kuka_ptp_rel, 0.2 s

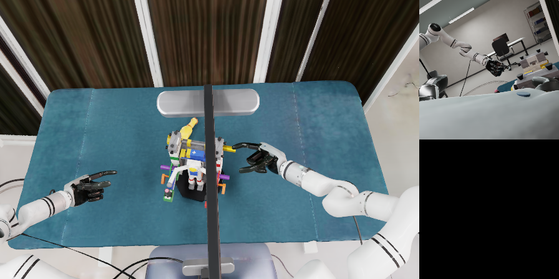R joints 41 -46 25 -111 -83 20 93, 402 -108 316, 1 98 19, 89 8 -45, 104, tips -15 69 143, -23 160 147, -24 69 86, -40 74 74, -55 78 62. L joints -42 -45 6 -81 127 47 200, 391 288 255, 23 -97 13, 65 5 -76, 100, tips -10 67 142, 0 157 149, 10 72 83, 28 75 80, 45 79 71. Camera -43 0 1238, 49 -2 -87, -6 -100 -1

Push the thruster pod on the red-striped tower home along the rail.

R: PTP_REL {A1 1.80, A2 -2.69, A3 -1.31, A4 -0.18, A5 8.57, A6 0.83, A7 -9.40}
R: GRIP(105.9)
L: GRIP(106.0)
